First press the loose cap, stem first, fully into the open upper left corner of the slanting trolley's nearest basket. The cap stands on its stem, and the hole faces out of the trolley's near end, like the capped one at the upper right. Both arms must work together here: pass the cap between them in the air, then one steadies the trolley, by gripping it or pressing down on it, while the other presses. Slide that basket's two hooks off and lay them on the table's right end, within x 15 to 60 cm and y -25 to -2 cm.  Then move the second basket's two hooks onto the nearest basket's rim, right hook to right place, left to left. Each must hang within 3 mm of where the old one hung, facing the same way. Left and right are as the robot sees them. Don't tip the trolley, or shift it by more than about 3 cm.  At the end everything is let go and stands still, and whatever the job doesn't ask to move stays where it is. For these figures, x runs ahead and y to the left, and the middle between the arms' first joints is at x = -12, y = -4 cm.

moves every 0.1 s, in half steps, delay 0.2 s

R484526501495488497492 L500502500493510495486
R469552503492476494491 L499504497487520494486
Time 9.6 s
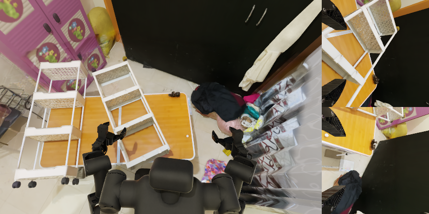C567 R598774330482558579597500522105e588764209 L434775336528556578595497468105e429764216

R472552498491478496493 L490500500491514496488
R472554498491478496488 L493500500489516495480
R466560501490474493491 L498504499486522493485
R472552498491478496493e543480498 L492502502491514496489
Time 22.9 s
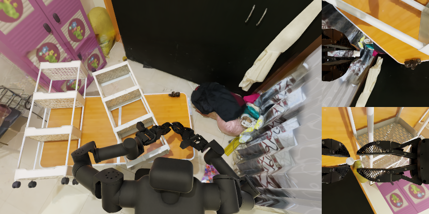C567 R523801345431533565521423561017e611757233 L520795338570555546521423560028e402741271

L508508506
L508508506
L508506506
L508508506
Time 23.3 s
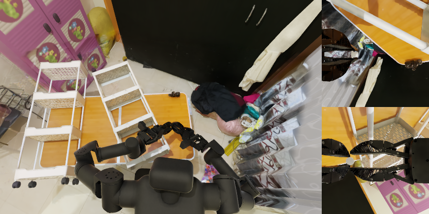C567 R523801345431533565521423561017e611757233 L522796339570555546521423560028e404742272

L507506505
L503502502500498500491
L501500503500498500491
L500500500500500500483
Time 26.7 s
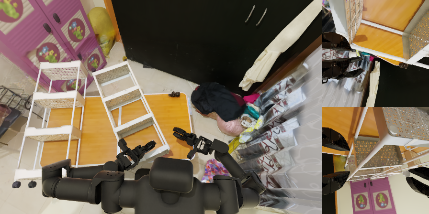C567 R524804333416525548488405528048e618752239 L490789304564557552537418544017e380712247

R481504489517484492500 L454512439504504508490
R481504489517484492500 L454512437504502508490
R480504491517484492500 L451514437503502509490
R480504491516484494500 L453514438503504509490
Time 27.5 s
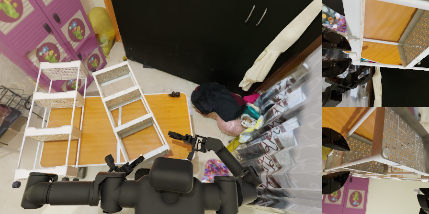C567 R517807327409525534473404498048e615753246 L471792281561557555548418532017e378694238

R466504496515488496500 L453516438503502509490
R453512504508492498491 L456530443502502508490
R439514514503496499491 L462542450
R438512516503496499490 L471542458501502503490
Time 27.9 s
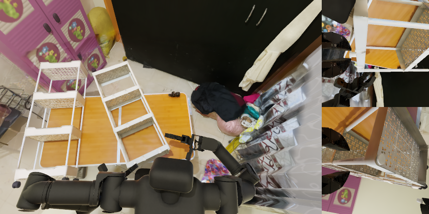C567 R509810327408526529469406487046e612754250 L462795270558559557554420528017e378692237

R467506509503498499494 L479542471
R492502504 L486538481
R503502502 L489532488
L491526489
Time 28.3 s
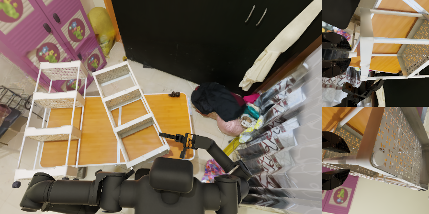C567 R501811328407526528469406485036e607757253 L458803264558559557555421527017e378697237

L492520490
L496516492
L495514494
L495512494
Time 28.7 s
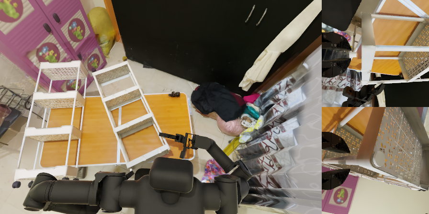C567 R502811328408526528469406485036e607757253 L457807262558559557555421527017e378701237

L495512494
L497512493
L497512493
L498508496
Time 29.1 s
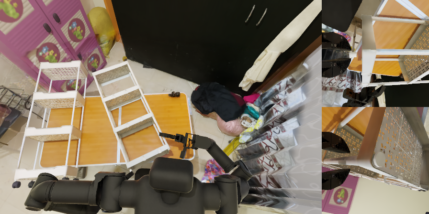C567 R502811329408526528469406485036e607757253 L456809262558559557555421527017e378703237

L497504498
hold
hold
R500500500500500500491 L495502504
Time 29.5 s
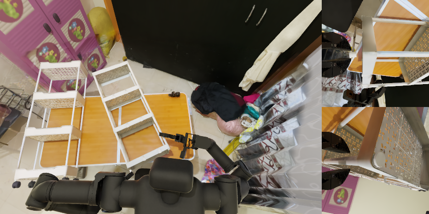C567 R502811329408526528469406485036e607757253 L456810261558559557555421527017e378704237

R500500500500500500491 L493502507
R500500500500500500482 L492502512502502501490
R500500500500500500482 L492502512
R500500500500500500484 L491500513
R500500500500500500487 L491500513
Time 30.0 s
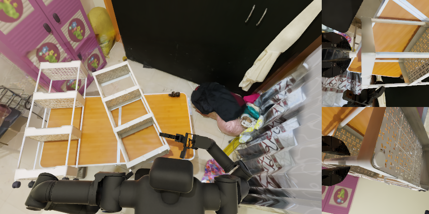C567 R502811329408526528469406485018e607757253 L455811262558559556555421527017e378703237

R499500502500500500490 L494500508
R499500502500500500494 L497500505
R500500500500500500494
R500500500500500500494
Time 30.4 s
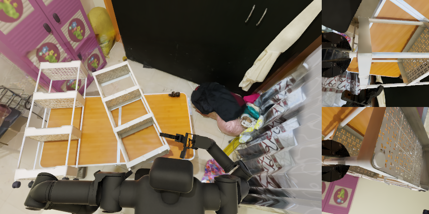C567 R502811329408526528469406485013e607757253 L454811264558559556555421527017e378702237

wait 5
L501500503
L499500504
L496500509
L495500511
L498500511
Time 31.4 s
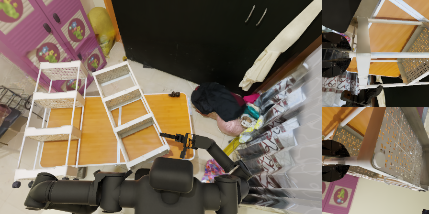C567 R502811329408526528469406485013e607757253 L453811265558559556555421527017e378701237

L495500511
L495500511
L494500513
L495500511
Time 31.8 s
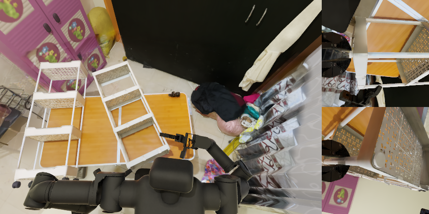C567 R502811329408526528469406485013e607757253 L452811266558559556555421526017e378700237

L495500507
L497500505
L498500503
L498500503
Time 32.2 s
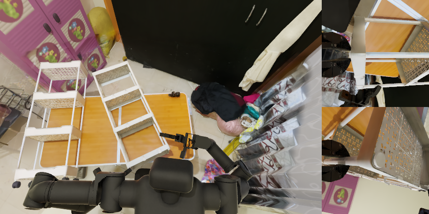C567 R502811329408526528469406485013e607757253 L452811267558559556555421526017e378700238

L497500505
L498500503
L498500503
L498500503
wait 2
L499500502502500501514
L499500502500500500509
L501500498500502500506
hold
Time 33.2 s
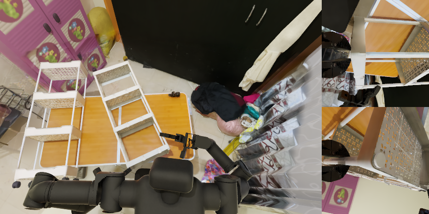C567 R502811329408526528469406486013e607757253 L452811268558559556555421526024e378700238

hold
hold
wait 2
R498500499500500500521
R498500499500500500521
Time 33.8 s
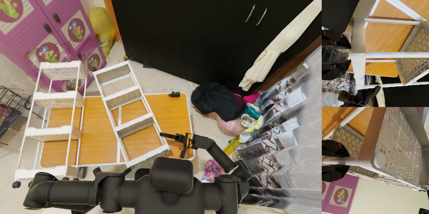C567 R502811329408526528469406486013e607757253 L452811268558559556556421526025e378699238

R527490492500500500527 L502490487496500502505
R555482484500500500517 L501482477495500504505
R570482483500502500510 L503478471492500504500
R565480479500500500506 L505472482489502509510
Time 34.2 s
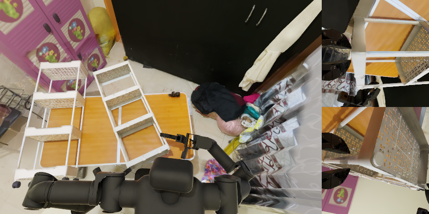C567 R507810327408526528469406485040e611755251 L452809267557560555557422526028e378696237

R565478479 L506466495484504513509
R564476481 L509462504484504513506
R564476478 L514466515487504513500
R565476476 L518472520485504514500
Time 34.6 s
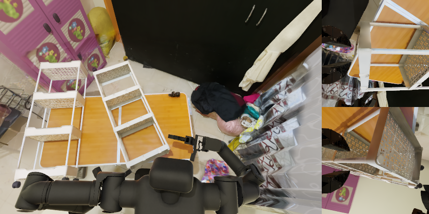C567 R521805323408526527469406485046e620747246 L452803264552571547565431533036e379686237

R564476478 L519474522485504514500
R562476480 L525482527485504514500
R564476478 L528490529484504513500
R564478478 L532488531485506511500
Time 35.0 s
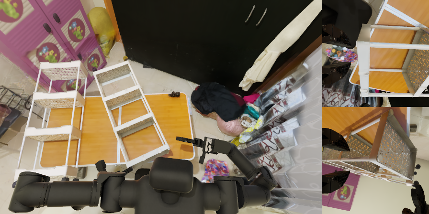C567 R534800318407526527469406485046e629738242 L454800268543583536574445539036e380678238

R564478478 L531490533485506514500
R564476478 L532490534487506515500
R564476478 L533490533488506514500
R562478477 L533492533488506511500
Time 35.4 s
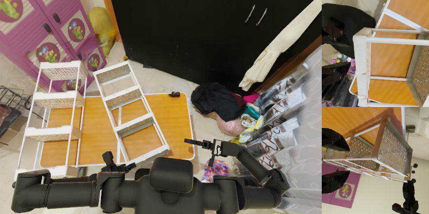C567 R547795313407526527469406485046e635726239 L459799273533592523581460543036e379683240

R564478478 L533492533487506513500
R562478477 L530492535487504513500
R559480477 L532492534488504511500
R550484481 L525494531489506512500
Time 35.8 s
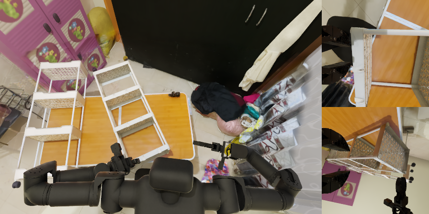C567 R560789309407526528469406485046e640713238 L464799277523597510586475545036e379697244

R540488484 L524496526492504509500
R532492485 L520498521493502507500
R522496489 L515498513492502504500
R516496494 L514498515492502504500
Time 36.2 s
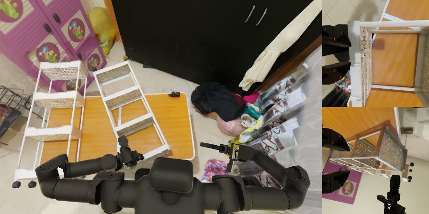C567 R568786305407526527469406485046e642702239 L467798282514599502589486544036e381713251

R514496497 L513498513493502507500
R512498496 L515498513494502505500
R509498497 L515498510494502505500
R508498498 L510498510494502505500
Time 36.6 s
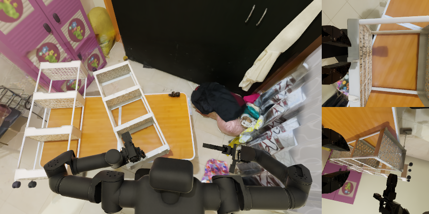C567 R571785304407526527469406485046e642699240 L469798285510599496590493543036e384721256

R508498498 L512498508495502504500e513508533
R508498498 L510500510495502504500e512502535
R508498498 L507500507495502504500
R504500501 L505500503
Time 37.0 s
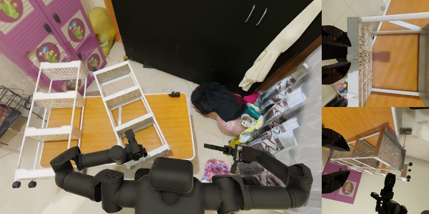C567 R572784303407526527469406485046e642697241 L471797287506600492591498542036e387725261

hold
L502502497
L502502497
hold
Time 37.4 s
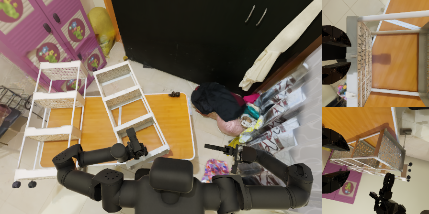C567 R573784303408526527469406485046e642696241 L472797287505599491591499542036e389726264

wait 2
L503520499500500500494
L504542501500500500494
L502542497499500502488
L501532496499500502488
L502518497498500499488e499490512
L499510497498500499488e498484513
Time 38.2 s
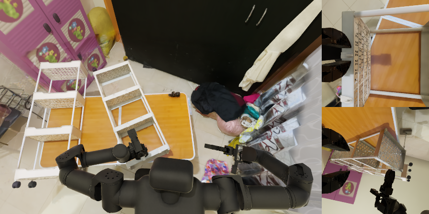C567 R573784303408526527469406485046e642697241 L472805288504600491591500542025e390728264

L495502504502500501488
L499500502502500501490
L499500502500500500492
L500500500500500500493
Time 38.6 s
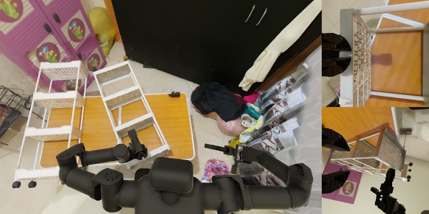C567 R573784303408526528469406485046e642697241 L472806287504599490591500542011e390727266

L501500503501500498495
L499498502
L500500500
hold
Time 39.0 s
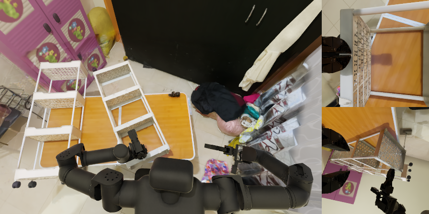C567 R573784303408526528469406485046e642697241 L472806287505599490591500542003e390727266

hold
L505500489500500500504
L511500476
L514492469
L515484467
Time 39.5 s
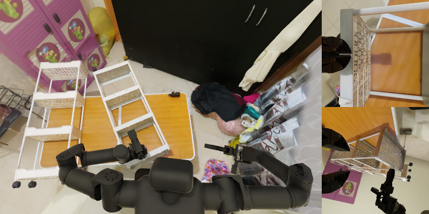C567 R573784303408526528469406485046e642697241 L473806286505600492590499543003e390727266

L509458480e499482516
L506438487e495470521
L500456500
L500488500
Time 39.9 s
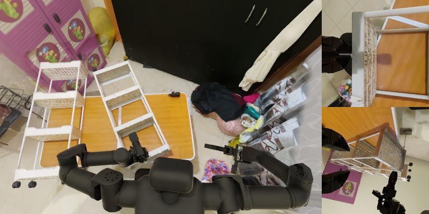C567 R573784303408526528469406485046e642697241 L475798282505599490590500543003e390726267

hold
hold
L522500517501500498500
L543500539504500498500
L555500550505500496500
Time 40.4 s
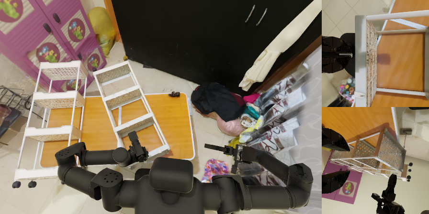C567 R573784303408526528469406485046e642697241 L476796283505599491591499542003e391725270

L532500531e524494543
L532498531502500497500e523484547
L541498543504500498500
L553500551505500496500
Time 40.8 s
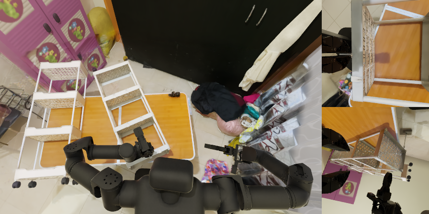C567 R573784303408526528469406485046e642697241 L485796290508599493590496542003e398728278

L530502530
L531500533504500498500e528476544
L545500541e539470556
L549498553506502499500
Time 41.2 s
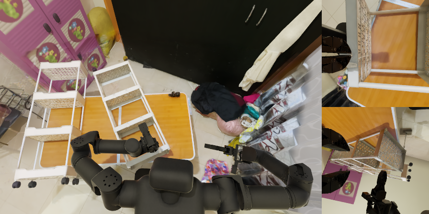C567 R573784303408526528469406485046e642697241 L494796298511599495590492543003e404728286

L529500532
L530500530502500497500
L547500542503500495500e539476542
L556498553505500496500e549470548
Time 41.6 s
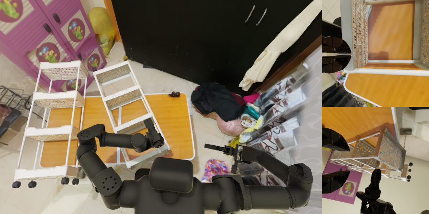C567 R573784303408526528469406485046e642697241 L501796306512599497590491542003e412725294

L525498534
L528500529503500499500
L543502539502500497500
L555500550505500496500
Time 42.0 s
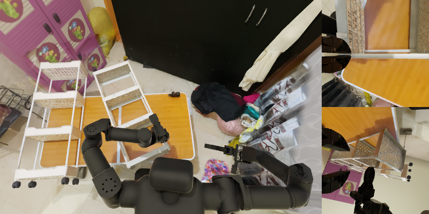C567 R573784303408526528469406485046e642697241 L510796314513599500590488542003e419722300

L551512549505498496500e547496523
L552524545e547502520
L532524531503500499500
L525540520
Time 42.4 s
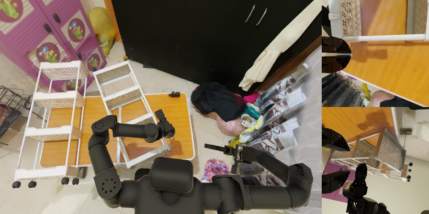C567 R573784303408526528469406485046e642697241 L521798324516599503589484542003e428723304

L523560513
L518558505
L513560502
L511570502
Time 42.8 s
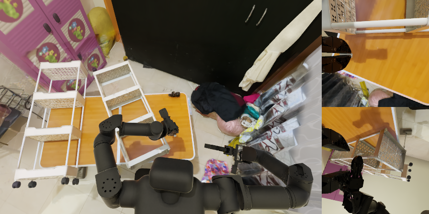C567 R573784303408526528469406485046e642697241 L526807328517598504589483541003e434726305

L508578498
L505548496e511528488
L505546496e512530486
L513560499
